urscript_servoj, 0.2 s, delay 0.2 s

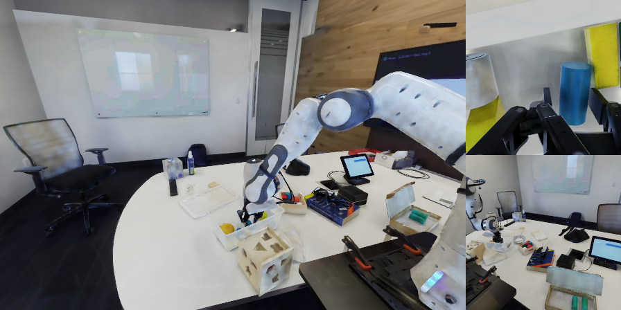R joints 31 61 -2 -97 1 158 25, 546 305 23, 0 -1 -100, -5 100 -1, 44. Camera -149 619 671, 90 -28 -35, -29 -96 2
servoj([0.5375, 1.0663, -0.0279, -1.6948, 0.0103, 2.7581, 0.4443])
rq_move(126)

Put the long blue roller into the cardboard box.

servoj([0.5341, 1.0860, -0.0240, -1.6658, 0.0137, 2.7497, 0.4454])
rq_move(128)
